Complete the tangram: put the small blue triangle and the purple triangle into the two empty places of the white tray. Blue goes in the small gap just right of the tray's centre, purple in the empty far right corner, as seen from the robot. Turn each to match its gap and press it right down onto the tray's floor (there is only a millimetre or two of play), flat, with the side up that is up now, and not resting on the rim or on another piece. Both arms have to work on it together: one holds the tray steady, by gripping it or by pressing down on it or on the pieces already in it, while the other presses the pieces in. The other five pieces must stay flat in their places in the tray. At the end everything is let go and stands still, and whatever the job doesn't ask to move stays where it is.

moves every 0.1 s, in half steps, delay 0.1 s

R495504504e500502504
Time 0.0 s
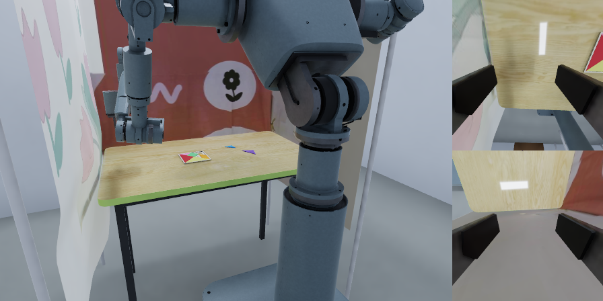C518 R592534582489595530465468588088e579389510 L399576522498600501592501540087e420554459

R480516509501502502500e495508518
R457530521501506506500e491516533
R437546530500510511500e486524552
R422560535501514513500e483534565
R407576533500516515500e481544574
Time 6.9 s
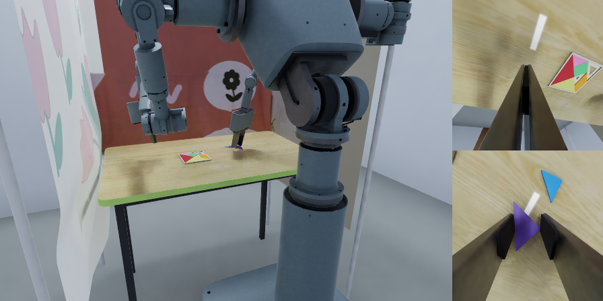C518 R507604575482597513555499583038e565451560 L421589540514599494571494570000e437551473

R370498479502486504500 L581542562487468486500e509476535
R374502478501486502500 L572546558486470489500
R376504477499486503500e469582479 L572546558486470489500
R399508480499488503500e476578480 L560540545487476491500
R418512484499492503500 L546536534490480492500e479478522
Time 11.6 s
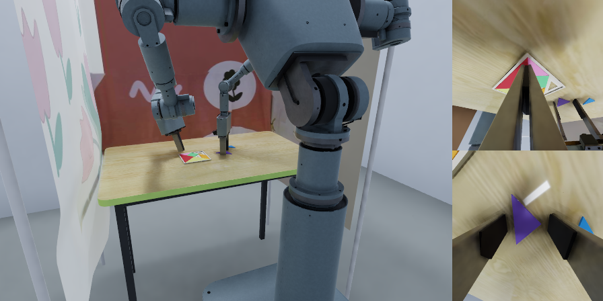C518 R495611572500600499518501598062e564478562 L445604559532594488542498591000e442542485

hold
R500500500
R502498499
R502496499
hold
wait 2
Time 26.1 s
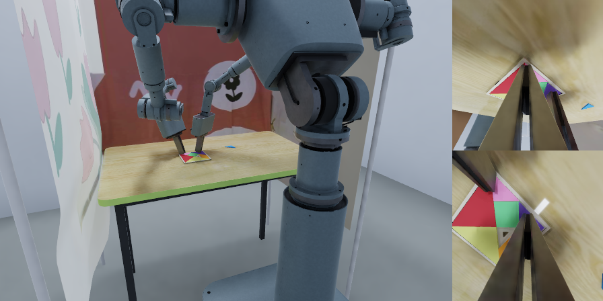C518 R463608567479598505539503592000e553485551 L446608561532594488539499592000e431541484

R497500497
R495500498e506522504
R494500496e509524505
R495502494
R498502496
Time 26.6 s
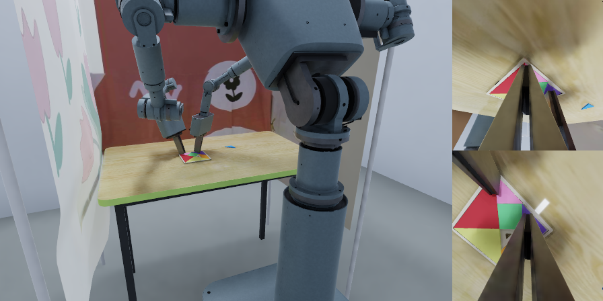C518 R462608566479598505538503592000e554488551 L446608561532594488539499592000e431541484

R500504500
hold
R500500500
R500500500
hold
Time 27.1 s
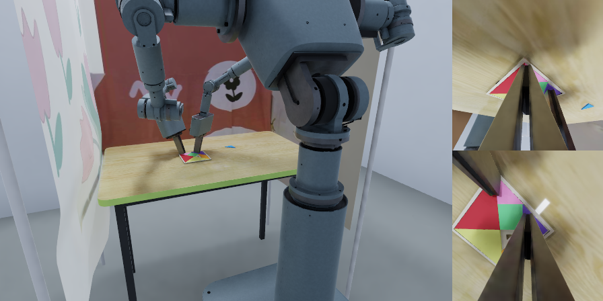C518 R462609566479598505539504592000e554489551 L446608561532594488539499592000e431541484

hold
R501500502
R502502504
R503502503
R503500503
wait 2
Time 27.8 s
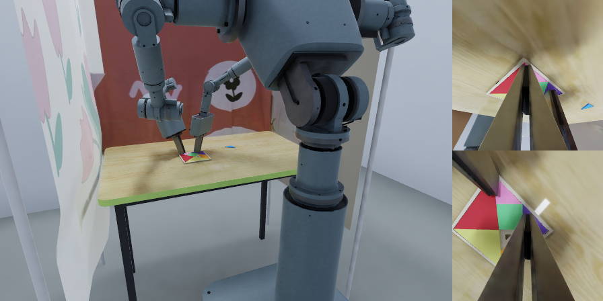C518 R462609567479598505539504592000e555489551 L446608561532594488539499592000e431541484

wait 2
R500502500
R500504500
R500504500
R500504500
R500500500
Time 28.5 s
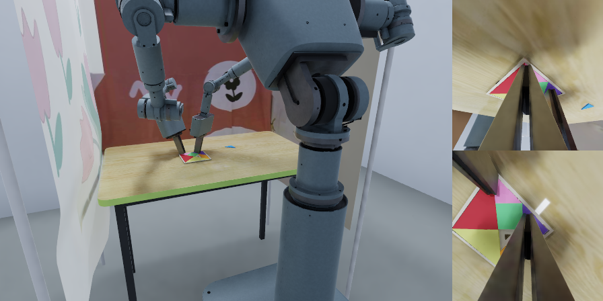C518 R462609567479598505539504592000e555489551 L446608561532594488539499592000e431541484

hold
hold
hold
R500502500
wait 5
R500490500
R500478500
R509476505499498498540
R516472511500498496540
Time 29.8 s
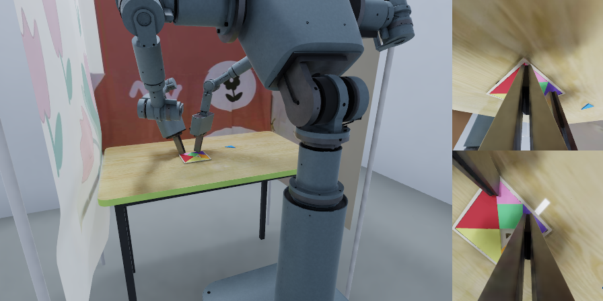C518 R463607567479598505539504592007e556488553 L446608561532594488539499592000e431541484

R548474533501494493536
R577478553500492489515
R600488571498490486500
R608496574498488486500
R607508573498490486500
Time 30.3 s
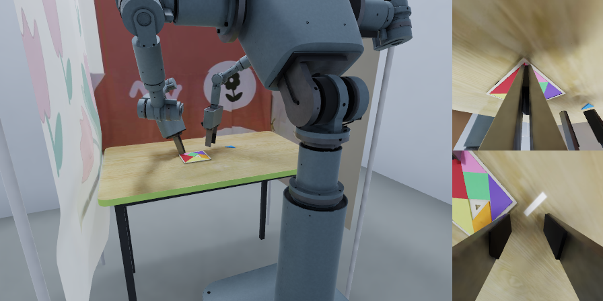C518 R481603579489599503531501595049e565482563 L446608561532594488539499592000e431541484

R604514572499490487500e544490535
R584520556498492490500e532496523
R568524548500494489500
R537524525499496494500
R517522510
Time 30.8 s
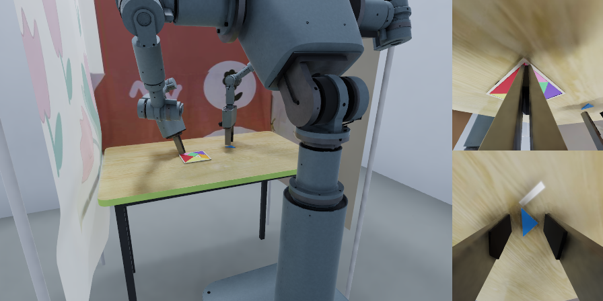C518 R502606593498600501524499597049e574481570 L446608561532594488539499592000e431541484

R508512503
R503504501
hold
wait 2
R500500500499498498500
R500502500498496496500
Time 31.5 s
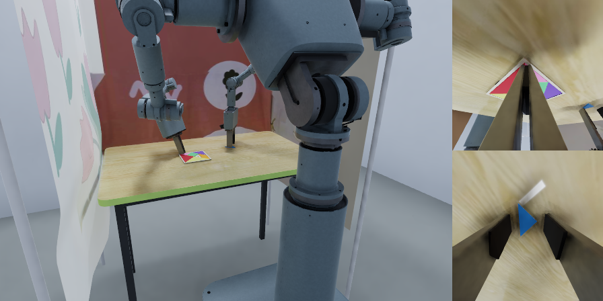C518 R504609594499600500523500597049e575483570 L446608561532594488539499592000e431541484

R500504500
R500506500
R501506502
R500504500
R500504500
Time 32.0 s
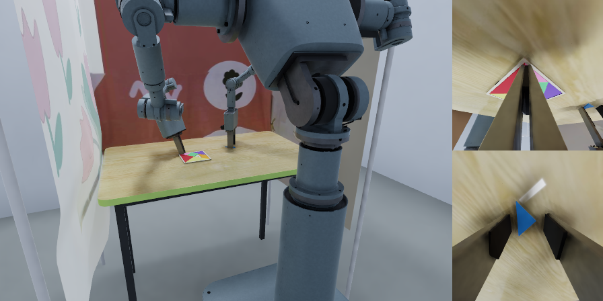C518 R505610594501600500522500598049e574484569 L446608561532594488539499592000e431541484

R500504500
R502504499
R502504499
R501504502
R501504502
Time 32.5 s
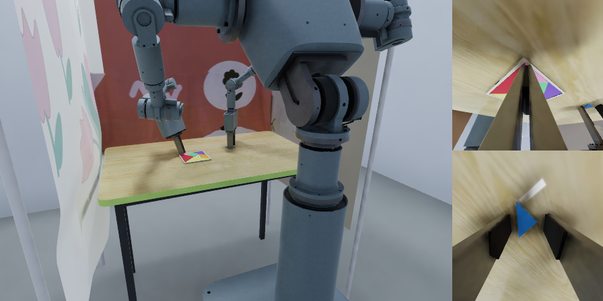C518 R505611594501600500522500598049e574485569 L446608561532594488539499592000e431541484

R500500500
R500500500500500500500
R502500499
hold
hold
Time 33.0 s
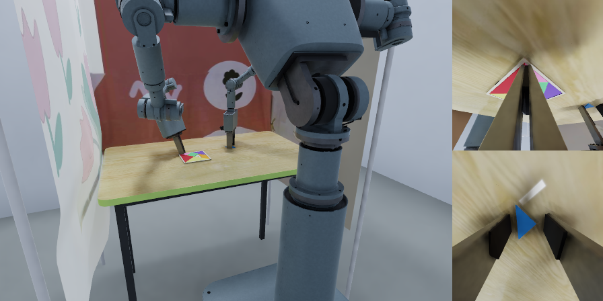C518 R504611594500600500523500597049e574485569 L446608561532594488539499592000e431541484

hold
hold
hold
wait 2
R500502500500500500486
R500506500500500500486
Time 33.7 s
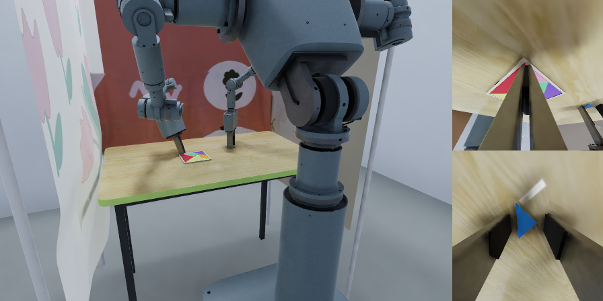C518 R504611594500600500522500597049e574485569 L446608561532594488539499592000e431541484

R500504500500500500480
R500502500500500500485
R499502498500500500494
hold
hold
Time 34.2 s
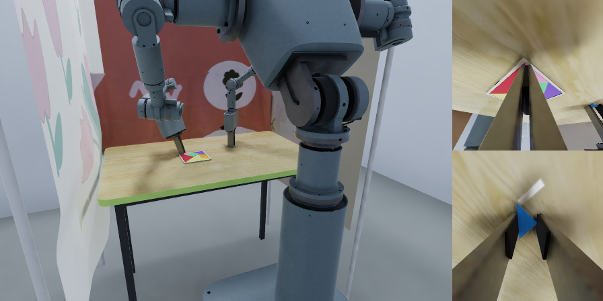C518 R505611597500600501523499597026e574485569 L446608561532594488539499592000e431541484

hold
R501500497500498500506
hold
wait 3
R499494498
R499488498
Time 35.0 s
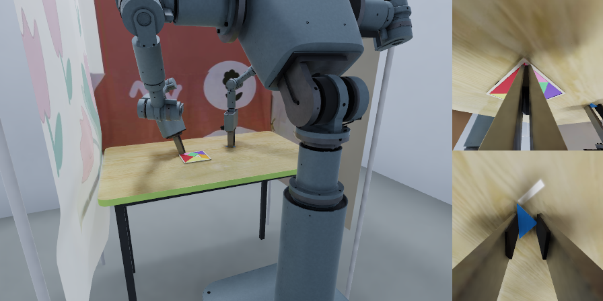C518 R504611596500600501523499597026e574485569 L446608561532594488539499592000e431541484

R497484497498492501500
R494484496499484503500
R481484482500462504500
R467480471499444507500
R458484460498436510500
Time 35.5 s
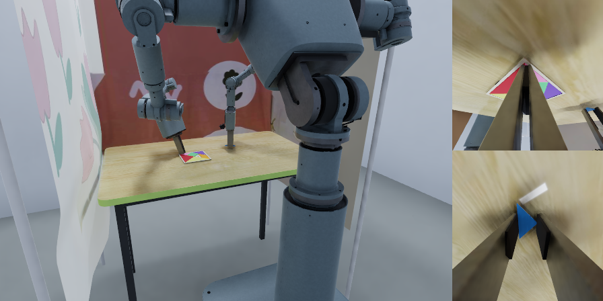C518 R503609592499600499506501600026e575483570 L446608561532594488539499592000e431541484

R451488454500430509500
R450492452500428511500e481494487
R450494452501428513500
R454496455505430511500
R450498452505430511500
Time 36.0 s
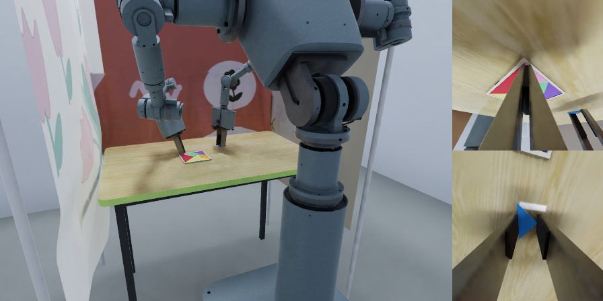C518 R490605580490599496438497578026e571482568 L446608561532594488539499592000e431541484

R451500450506428513500
R451500450506430513500
R451502450508430514500e476504480
R448502449509430516500e475504478
R455506454510432513500
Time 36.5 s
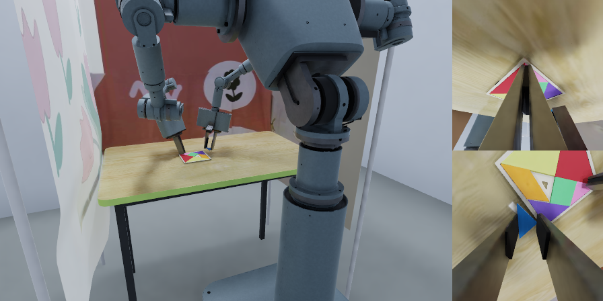C518 R476605567481598493404483521026e566485564 L446608561532594488539499592000e431541484

R454506455510434513500
R461508463509446511500
R469510470507458510500
R480510480505472506500
R490510487503484503500e489496490
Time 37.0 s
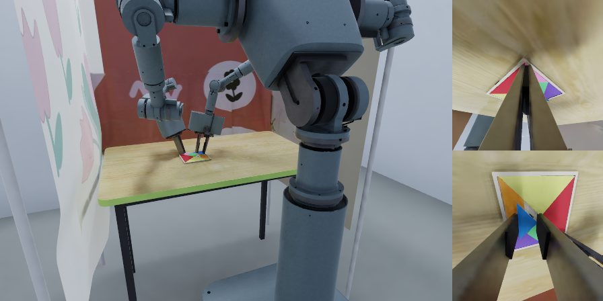C518 R467607558476597490408474471026e563489559 L446608561532594488539499592000e431541484

R496506495501492502500e493492494
hold
hold
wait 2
R495498504500502500500
R493498508
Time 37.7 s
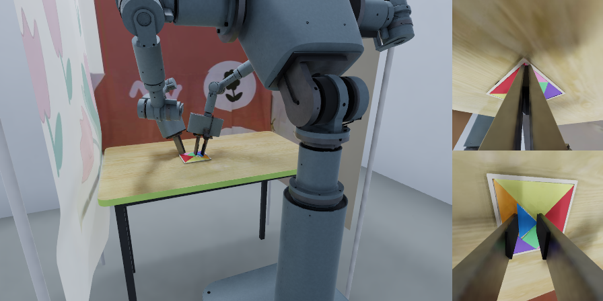C518 R465608556475596490411473464026e561489558 L446608561532594488539499592000e431541484

R494500505
hold
hold
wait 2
R501502493
R501504488
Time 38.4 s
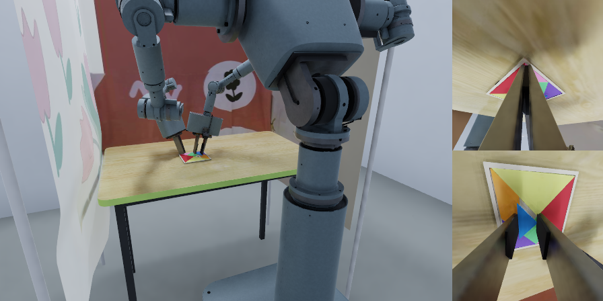C518 R464608558475596490410473465026e560489557 L446608561532594488539499592000e431541484

R502502495
hold
hold
hold
hold
R500500500500502500514
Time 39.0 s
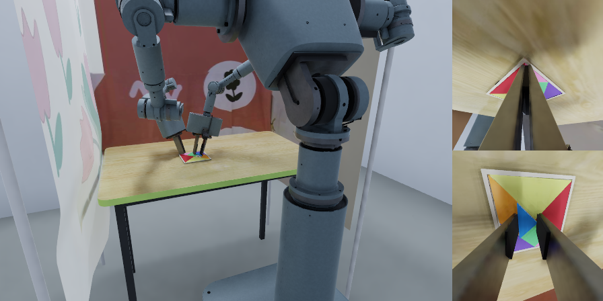C518 R464608556475596490410473465026e560489557 L446608561532594488539499592000e431541484

R500498500500502500510
R499496498
R500494500
R500496500
hold
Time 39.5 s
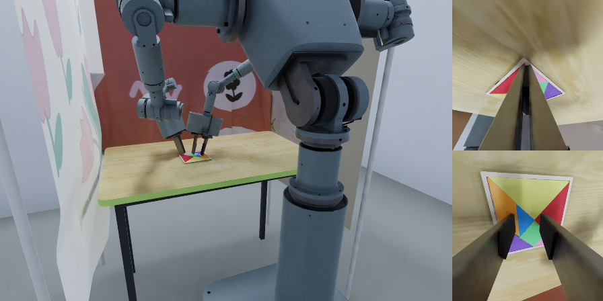C518 R464607556474596490410472466037e560489557 L446608561532594488539499592000e431541484

hold
hold
R498500501500500500464
R497502499500500500464
R495502498500500500481
R495502498
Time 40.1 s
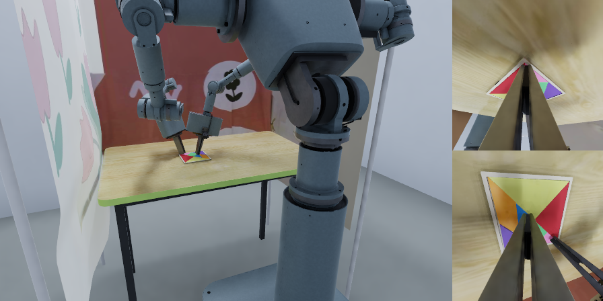C518 R464607556474596490410472466000e560489557 L446608561532594488539499592000e431541484

R495502498
R497502499
R500504500
R500504500
R500504500
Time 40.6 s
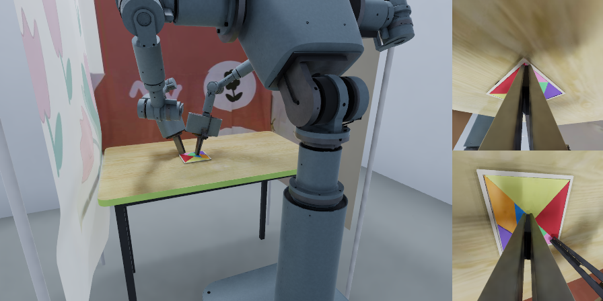C518 R463608556475596490410473466000e559490556 L446608561532594488539499592000e431541484

R500504500
R500506500
R502506499
R502504499e497494499
R500504500
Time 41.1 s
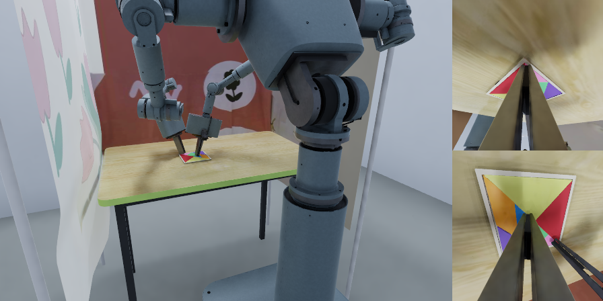C518 R463609555475596490410473466000e559490556 L446608561532594488539499592000e431541484

R502504504
R501504502
R500504500
R500500500
hold
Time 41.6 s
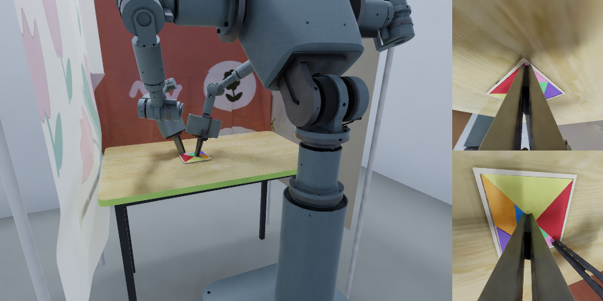C518 R463610555474596490410472466000e559490555 L446608561532594488539499592000e431541484

hold
hold
R500502500
R500502500
R503502501
hold
hold
L499502498
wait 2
R501494502 L500496500
R500486500 L500488500
R500476500 L500478500
R501470502 L498472501
R509468500500500500540 L491470504500498500540
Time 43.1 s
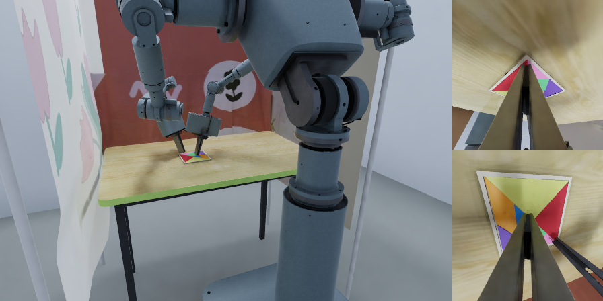C518 R463607555474596490410472466000e559488557 L446606560532594487539500592000e431541484

R516466497500500500540 L484468507500498500540
R519466498500500500540 L480466509500500500540e474484510
R519466498500500500540 L479466507500500500540e492486510
R517470499500500500538 L480472505501500502538
R514476498500500500520 L490478507500500500519
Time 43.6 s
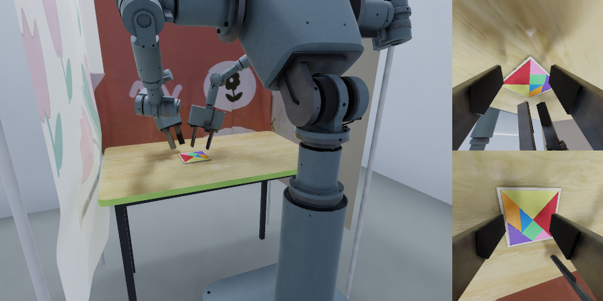C518 R467598554475596489410472466076e563479562 L441598560531594486539500592076e429539486

R509484500 L494484505
R504490500 L496490502502498499500
R502494499 L498496501
hold
hold
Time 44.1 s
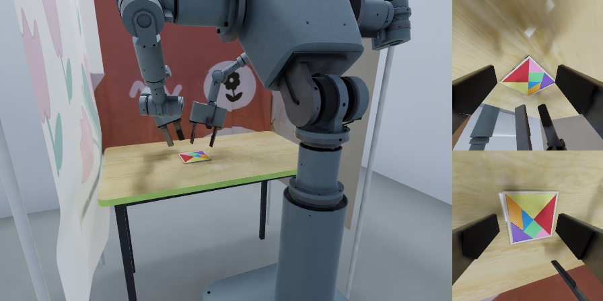C518 R469595554475596489410472466088e565476564 L440595561531594488538499592088e431539487

hold
hold
hold
hold
hold
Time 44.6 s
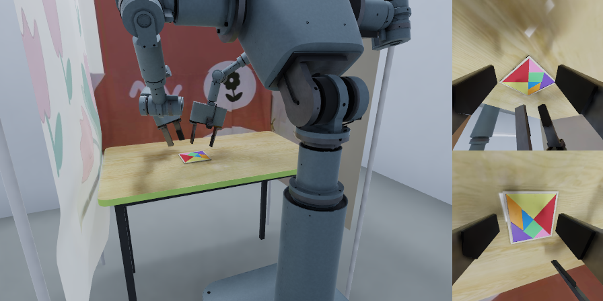C518 R469595554475596489410472466088e565476564 L440595561531594488538499592088e431539487

hold
hold
hold
hold
hold
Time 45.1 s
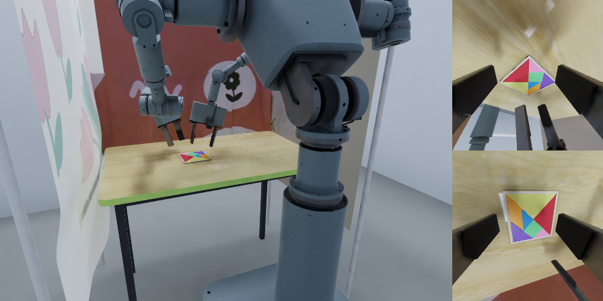C518 R469595554475596489410472466088e565476564 L440595561531594488538499592088e431539487

hold
hold
hold
hold
hold
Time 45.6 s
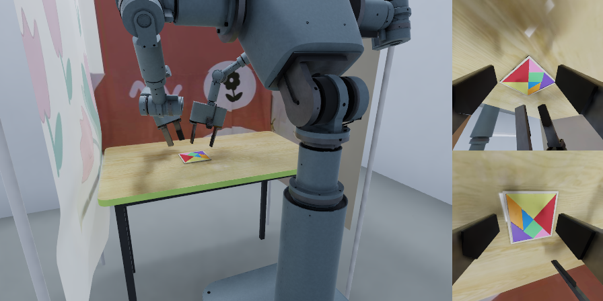C518 R469595554475596489410472466088e565476564 L440595561531594488538499592088e431539487

done
